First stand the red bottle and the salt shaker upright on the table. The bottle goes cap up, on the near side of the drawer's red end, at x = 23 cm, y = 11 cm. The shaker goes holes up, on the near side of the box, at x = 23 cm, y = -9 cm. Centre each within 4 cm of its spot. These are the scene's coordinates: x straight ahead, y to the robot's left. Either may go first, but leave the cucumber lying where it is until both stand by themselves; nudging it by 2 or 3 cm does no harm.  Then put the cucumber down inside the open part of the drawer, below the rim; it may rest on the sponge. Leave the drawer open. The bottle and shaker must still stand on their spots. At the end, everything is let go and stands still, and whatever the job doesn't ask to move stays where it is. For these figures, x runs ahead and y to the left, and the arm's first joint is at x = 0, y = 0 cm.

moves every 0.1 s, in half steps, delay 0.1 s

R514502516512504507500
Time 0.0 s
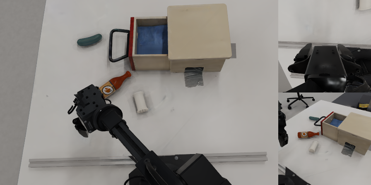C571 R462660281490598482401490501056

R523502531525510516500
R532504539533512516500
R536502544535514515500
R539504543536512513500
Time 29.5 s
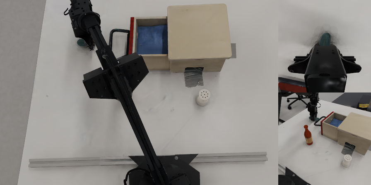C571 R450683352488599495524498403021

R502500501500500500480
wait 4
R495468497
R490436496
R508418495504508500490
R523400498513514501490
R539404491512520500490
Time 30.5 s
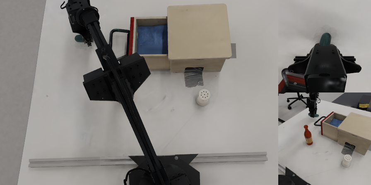C571 R450673351487599496523499403021

R553420491508524498490
R562436491507526497490
R565444491505526496490
R564456488503526495490
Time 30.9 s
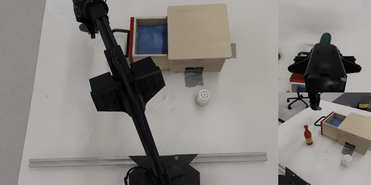C571 R459660349486599502507503400021

R564462488503526495490
R561470489500526496490
R561476489500526496490
R559482489500526493490
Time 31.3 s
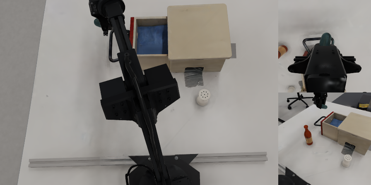C571 R470654347488599504490503401021

R556484490498524492490
R551488490499524494490
R549492490499524494490
R546494491497524493490
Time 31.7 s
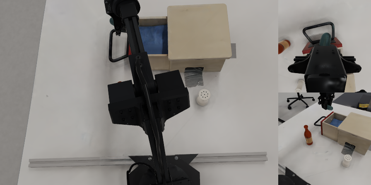C571 R479652345491600503474501403021

R543496491497522493490
R539498491497520493490
R536500492495520492490
R525500494497514493490
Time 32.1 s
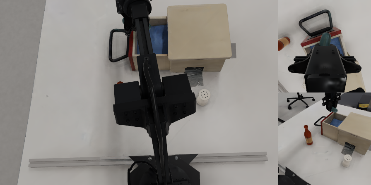C571 R486652343494600502460499408021

R522500495499512494490
R520502494499512494490
R520502494497512493490
R517500496499508494490
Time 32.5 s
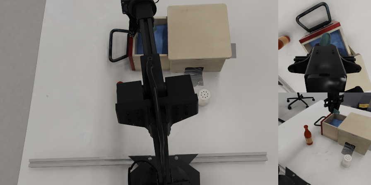C571 R489653342496600500453498412021

R514502497498508496490
R514506497496510495490
R517508496494512494490
R512504496497508493490
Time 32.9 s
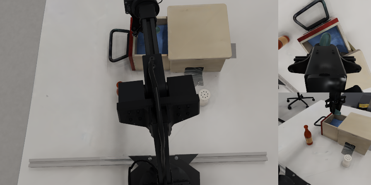C571 R491654342497600500448498415021

R508500498
R506500499
R506500499
R504500498
R506500499
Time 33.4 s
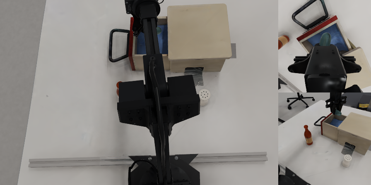C571 R492654342498600499446498416021

R504500498
hold
hold
hold
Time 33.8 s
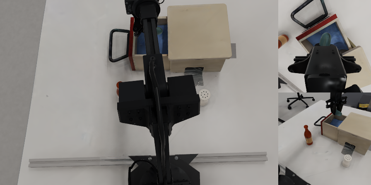C571 R492654342499600499446498416021

R503506499
R503512499
R504514500
R506514501
R506516501
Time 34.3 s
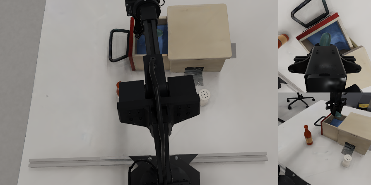C571 R493655341499600498446498416021

R506514501
R504516500
R502516501
R501518503
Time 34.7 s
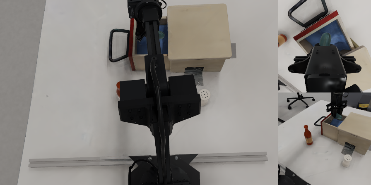C571 R494658341499600498445498417021

R501518503
R501518503
R501518503
R500518500
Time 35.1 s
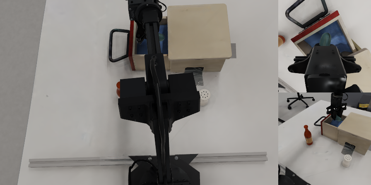C571 R494661341499600498445498417021

R500518500
R501514503
R501514503
R501516503
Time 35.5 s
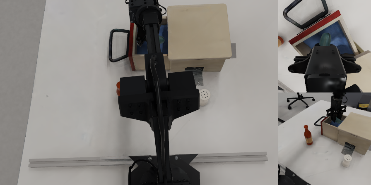C571 R494663341499600498445498417021

R500518500
R500520500
R499518502
R501518503
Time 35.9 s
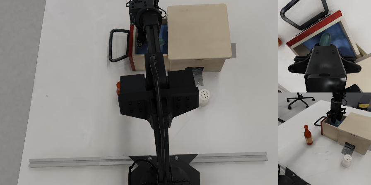C571 R494666341499600498445498417021

R499518502
R499518502
R499514502
R499516502
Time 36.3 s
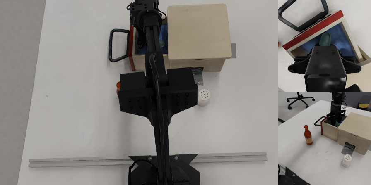C571 R494669341499600498445498417021

R499516502
R499514502
R499514502
R499516502
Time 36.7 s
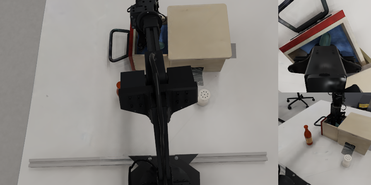C571 R494671341499600498445498417021

R500512500
R500516500
R500522500
R500500500
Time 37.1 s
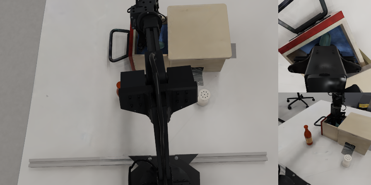C571 R494672342499600500445499417021

R500500500500500500490
R500508500
R500506500
R500506500
R500506500500500500514
R501508498498500499510
R501506498498498499507
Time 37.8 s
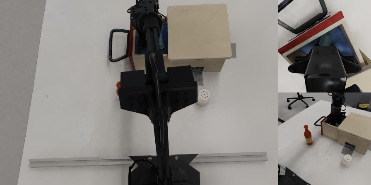C571 R494672342499600500445499417026

hold
hold
hold
R499478502
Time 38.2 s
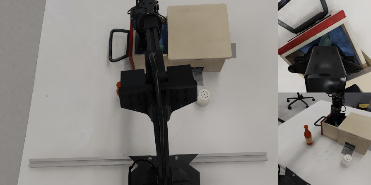C571 R494673341499600499445499416030

R499456502
R499430502
R500412504
R499408506504500500526
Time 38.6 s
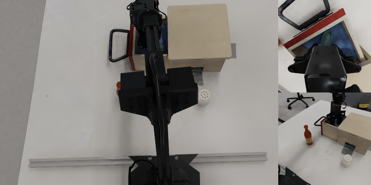C571 R494667340500600495445496417030

R500412504504500500526
R499446502504500500515
R499476502
R497492501
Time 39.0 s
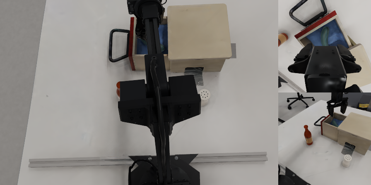C571 R494654341500600497445498417055

R499492502
R500492500
R498494499
R498494499
R499496502
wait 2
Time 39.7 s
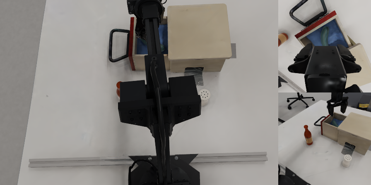C571 R494654341500600498445498417055

hold
hold
hold
hold
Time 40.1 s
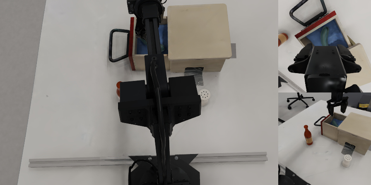C571 R494654341500600498445498417055

hold
hold
hold
hold
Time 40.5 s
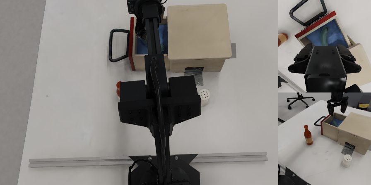C571 R494654341500600498445498417055

hold
hold
hold
hold
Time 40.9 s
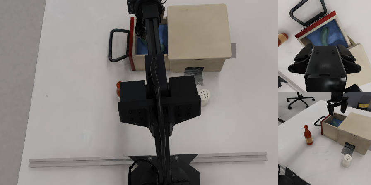C571 R494654341500600498445498417055

done
